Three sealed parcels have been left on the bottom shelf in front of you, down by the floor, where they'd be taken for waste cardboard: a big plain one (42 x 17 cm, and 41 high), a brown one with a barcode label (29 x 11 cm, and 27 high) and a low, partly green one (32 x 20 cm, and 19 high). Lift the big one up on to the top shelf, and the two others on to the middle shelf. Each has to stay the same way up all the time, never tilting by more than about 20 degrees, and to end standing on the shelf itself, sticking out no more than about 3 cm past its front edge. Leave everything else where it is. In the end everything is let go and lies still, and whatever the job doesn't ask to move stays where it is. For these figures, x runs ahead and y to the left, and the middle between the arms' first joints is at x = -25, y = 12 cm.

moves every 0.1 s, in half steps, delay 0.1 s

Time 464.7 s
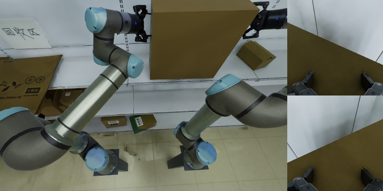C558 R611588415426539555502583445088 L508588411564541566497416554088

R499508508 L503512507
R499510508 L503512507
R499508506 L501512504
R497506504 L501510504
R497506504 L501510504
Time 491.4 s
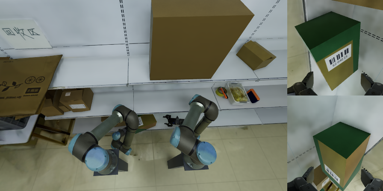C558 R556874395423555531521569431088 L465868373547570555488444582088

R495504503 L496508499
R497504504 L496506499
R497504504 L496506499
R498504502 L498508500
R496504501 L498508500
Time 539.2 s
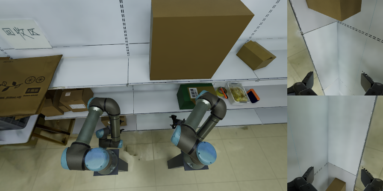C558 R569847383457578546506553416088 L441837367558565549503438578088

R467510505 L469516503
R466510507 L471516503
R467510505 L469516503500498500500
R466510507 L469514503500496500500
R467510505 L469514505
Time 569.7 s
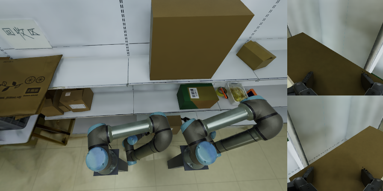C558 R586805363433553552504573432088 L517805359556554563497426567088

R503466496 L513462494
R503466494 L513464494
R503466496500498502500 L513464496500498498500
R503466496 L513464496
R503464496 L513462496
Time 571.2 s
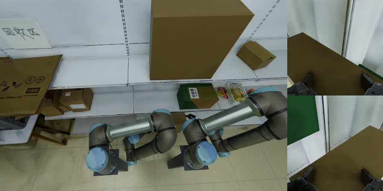C558 R590784362433553552504573432088 L520784357555554563496426567088

R498466498 L508464499
R498466500 L508464499
R498466500 L508464499
R498464500 L506462499
R498464500 L508462499
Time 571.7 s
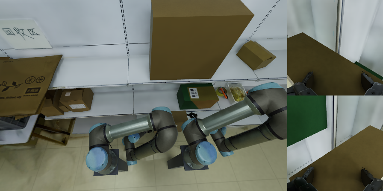C558 R591777362433553552504573432088 L521777357555554563496426567088

R498464500 L506462501
R498466500 L506464501
R496466499 L506464501
R496466499 L506464501
R496466499 L506462501
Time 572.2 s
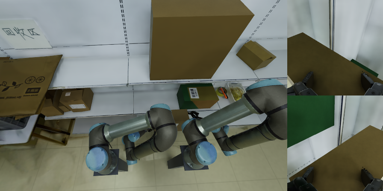C558 R591769362433553552504573432088 L522768358555554563496426567088

R496466501 L504462503
R496466501 L504462503
R496464501 L504462503
R496466501 L504462503
R496466501 L504462503500502498500
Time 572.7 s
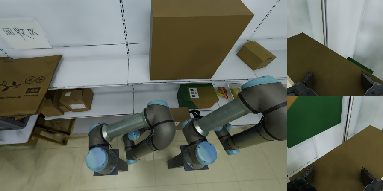C558 R591762362432553552504573432088 L522762358555554563496426567088

R493468503 L503464505
R493466503 L503464505
R493466505 L501464506
R493466505 L501464506
R491468507 L499464508
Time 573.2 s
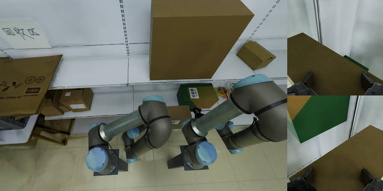C558 R591754363433552552504573432088 L522754360556554563496426567088

R490468509 L498464510
R490470511 L498464512
R490470511 L498466512
R490470511 L496466512
R488472514 L496468513
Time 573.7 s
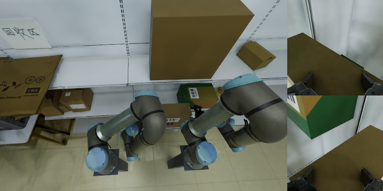C558 R589747366432552552504573432088 L520747363556554563496426567088

R485474516 L495468515500502498500
R485474516 L493470517
R483476517 L491472519
R483478519 L490474521
R482480521 L490476521
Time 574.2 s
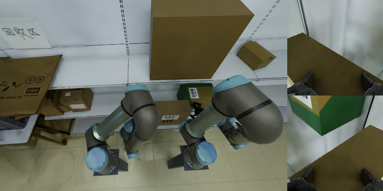C558 R587742371432552552504573432088 L517742367556554563497426567088

R482482521 L490476523
R480484521 L488480522
R480486523 L488482524
R482486523 L488484524
R482490525 L488484526
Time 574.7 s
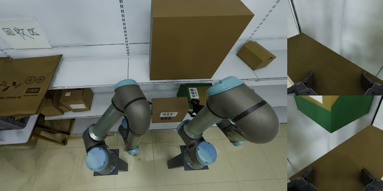C558 R583738375432552552504573431088 L514739372556554563497426567088

R480490525 L488486526
R479494527 L486488526
R479494527 L486490526
R478498525 L486492526
R480498525 L486494526
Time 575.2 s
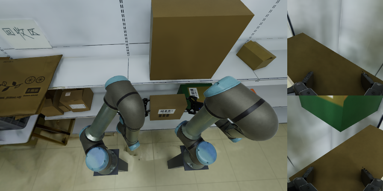C558 R579737382432552552504573432088 L509737379556554563496426567088

R478500525 L486494526
R479500527 L486494526
R477500527 L486496526
R479500527 L486496526
R477502527 L486498526
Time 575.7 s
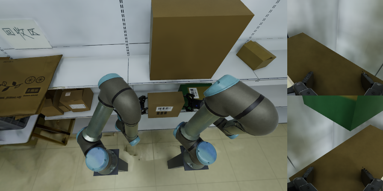C558 R575737388432552552504573432088 L505737385556554563496426567088

R478504525 L486500526
R478504525 L486500526
R478504525 L486500526
R477504527 L486500526
R477504527 L486502526
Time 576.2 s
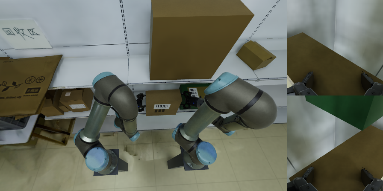C558 R570738394432553552504573432088 L501738391556554563496426567088

R480506525 L486502526
R478506525 L486504526
R478508525 L484504526
R477506527 L484506526
R480508525 L486506524
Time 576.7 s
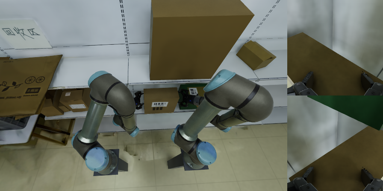C558 R566740400432553552504573431088 L497739397556554563496426567088

R482508523 L488508522
R483510519 L489508520
R485508516 L491506517
R486508514 L493506515
R488508512 L496506513
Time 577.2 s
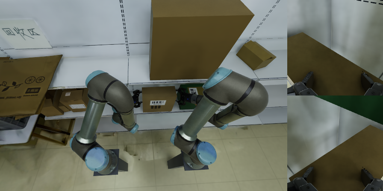C558 R563742404432553552504573431088 L494742401556554563496426567088

R488510512 L494508511
R490510511 L496506510
R490508511 L496506510
R490506509 L498504510
R493504505 L499502506
